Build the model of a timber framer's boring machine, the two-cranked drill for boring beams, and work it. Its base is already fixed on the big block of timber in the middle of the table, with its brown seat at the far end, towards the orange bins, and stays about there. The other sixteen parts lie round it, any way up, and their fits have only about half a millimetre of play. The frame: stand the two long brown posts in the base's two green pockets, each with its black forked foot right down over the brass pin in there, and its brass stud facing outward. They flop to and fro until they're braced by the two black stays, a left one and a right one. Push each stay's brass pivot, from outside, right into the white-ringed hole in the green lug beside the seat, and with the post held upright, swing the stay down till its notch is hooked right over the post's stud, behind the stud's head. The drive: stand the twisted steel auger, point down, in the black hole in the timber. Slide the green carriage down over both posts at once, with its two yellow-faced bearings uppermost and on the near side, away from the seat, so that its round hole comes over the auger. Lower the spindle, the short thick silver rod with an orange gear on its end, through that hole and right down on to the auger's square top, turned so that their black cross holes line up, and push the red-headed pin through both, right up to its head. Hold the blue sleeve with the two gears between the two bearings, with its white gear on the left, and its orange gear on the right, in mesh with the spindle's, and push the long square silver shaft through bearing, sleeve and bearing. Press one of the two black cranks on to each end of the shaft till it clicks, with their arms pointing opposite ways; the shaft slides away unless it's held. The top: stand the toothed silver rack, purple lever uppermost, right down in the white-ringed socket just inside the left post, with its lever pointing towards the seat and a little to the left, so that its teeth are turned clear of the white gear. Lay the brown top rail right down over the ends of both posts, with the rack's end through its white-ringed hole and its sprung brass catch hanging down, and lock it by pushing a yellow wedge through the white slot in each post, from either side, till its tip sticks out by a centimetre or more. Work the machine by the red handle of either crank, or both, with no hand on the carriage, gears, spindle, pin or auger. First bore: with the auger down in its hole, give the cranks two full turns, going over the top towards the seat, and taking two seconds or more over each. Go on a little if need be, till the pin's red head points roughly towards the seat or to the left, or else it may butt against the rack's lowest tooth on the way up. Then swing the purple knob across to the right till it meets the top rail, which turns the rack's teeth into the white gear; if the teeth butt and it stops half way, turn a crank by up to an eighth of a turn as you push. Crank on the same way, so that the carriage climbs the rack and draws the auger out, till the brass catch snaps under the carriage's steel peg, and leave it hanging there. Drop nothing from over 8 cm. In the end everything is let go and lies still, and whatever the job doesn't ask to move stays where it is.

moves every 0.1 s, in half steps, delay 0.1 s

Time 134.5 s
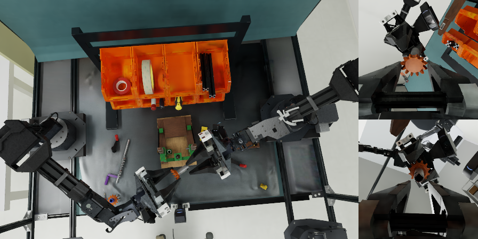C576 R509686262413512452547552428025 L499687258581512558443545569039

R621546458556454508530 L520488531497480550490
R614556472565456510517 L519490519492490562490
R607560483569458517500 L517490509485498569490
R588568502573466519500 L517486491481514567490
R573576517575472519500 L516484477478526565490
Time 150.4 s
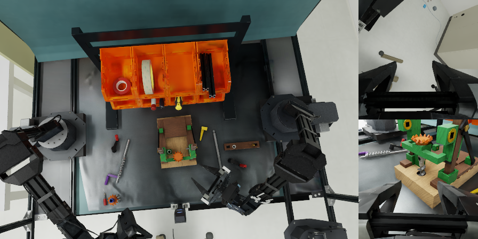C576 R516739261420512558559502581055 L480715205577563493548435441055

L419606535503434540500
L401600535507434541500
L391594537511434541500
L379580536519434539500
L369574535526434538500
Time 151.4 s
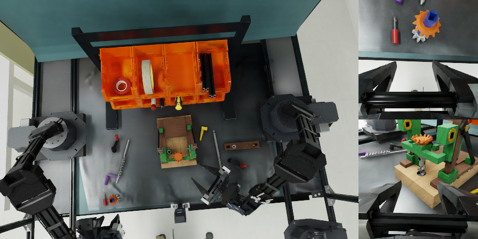C576 R516739261420512558559502581055 L431749220504580560597483516055

L469500508513490509500
L492498503
L496498504
L498498504
L500498504
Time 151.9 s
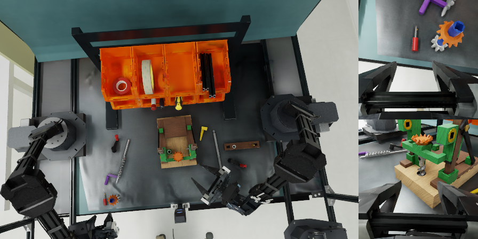C576 R516739261420512558559502581055 L425749221495576565596487523055

hold
hold
hold
hold
hold
L497506512496506498466
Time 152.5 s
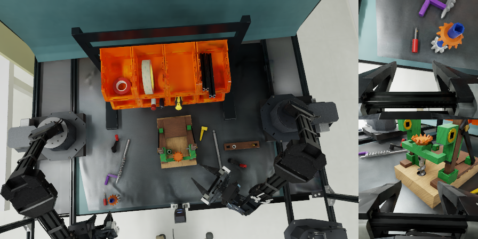C576 R516739261420512558559502581055 L425749221495575566596487523055

L497512522494514498466
L498518532494512500479
L504518532494506500495
L504516528
L504512524
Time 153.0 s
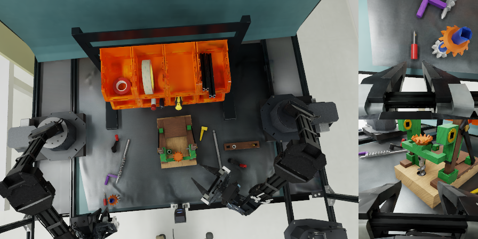C576 R516739261420512558559502581055 L425755226499576565597486518022

L505506518
L505502514
L500504506500500500500
L496506502502502500500
L494506502
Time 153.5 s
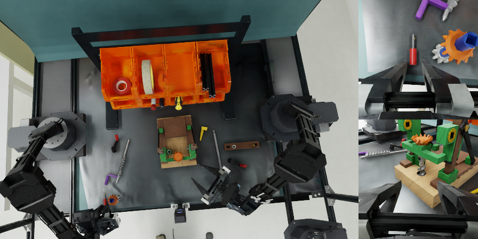C576 R516739261420512558559502581055 L425757228499577564598486517022

L496506504
L496504502
L498504502
L498504502
L498502502
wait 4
L500500502500500500478
L500500502500498500478
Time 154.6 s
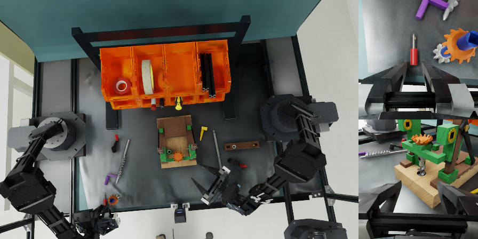C576 R516739261420512558559502581055 L425758228500576565598486517016

L500500502500500500490
L498500502500500500490
L500500502500500500490
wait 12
L493470489498500498490
L487440483494500498490
L489408481491506491490
L495390484485512487490
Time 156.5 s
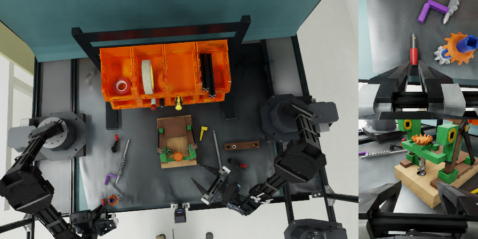C576 R516739261420512558559502581055 L423754228500576565598486516010

L522380494477510480490
L548374503470504476490
L585384512466490468490
L613400524469480462490
L629448543487474455490
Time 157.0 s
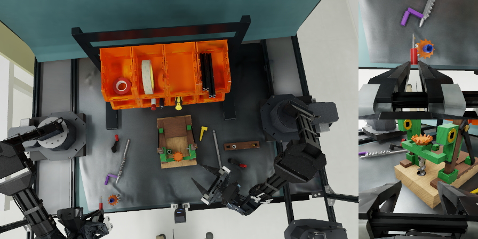C576 R516739261420512558559502581055 L431731227515585551594472518010

L633486553505474452490
L626514563521478451490
L622532570531480450490
L621534574534484448490
L621532574536490446490
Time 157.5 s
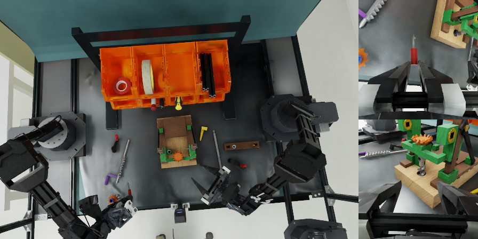C576 R516739261420512558559502581055 L457731241534570562573438530010

L623532574536496444490
L625532575536500442490
L628526561532510442490
L629522549530518444490
L618510530523524451490
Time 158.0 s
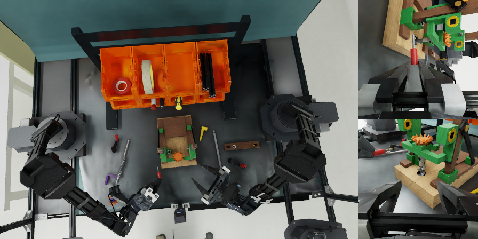C576 R516739261420512558559502581055 L483739256556533576538408512010

L607498517519528457490
L570488505512520473490
L536488498507510486490
L516488495502504494490
L512490495
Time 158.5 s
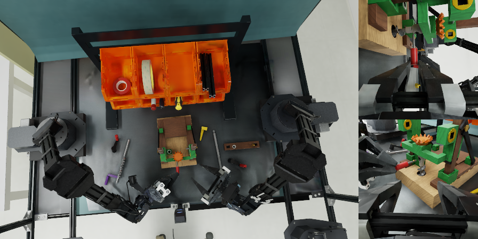C576 R516739261420512558559502581055 L498741260570512570518402499010

L510490495
L510492497
L508494499
L504496498
hold
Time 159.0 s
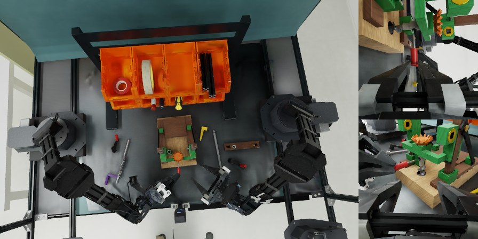C576 R516739261420512558559502581055 L499740259571511569517401499010

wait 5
L500500504
L499498508502504500490
L499500508
L499498510
L498498506
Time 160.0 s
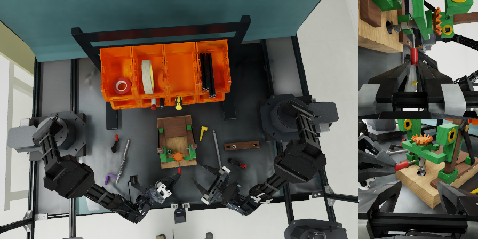C576 R516739261420512558559502581055 L500740259573510568517401497010

L498496506
L498496504
L498496506
L498494504
L498492502
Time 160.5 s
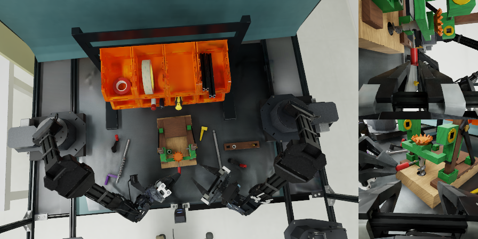C576 R516739261420512558559502581055 L499741260573510568517402497010

L500494502
hold
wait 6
L498502502
L500500504
L500502504
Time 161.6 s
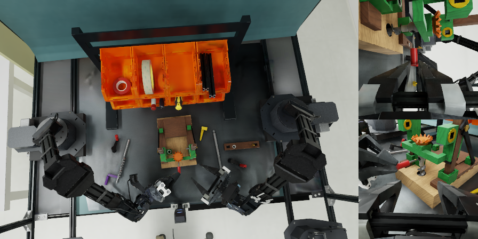C576 R516739261420512558559502581055 L499740260573510568517401497010

L500500506
L500500506
L500500504
L500500504
L500500504
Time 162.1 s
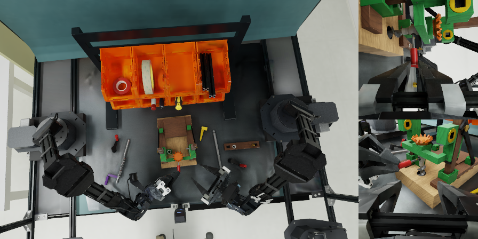C576 R516739261420512558559502581055 L499740262572510568517401498010

L500500504
hold
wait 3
L500500506
L499500512
L501500516
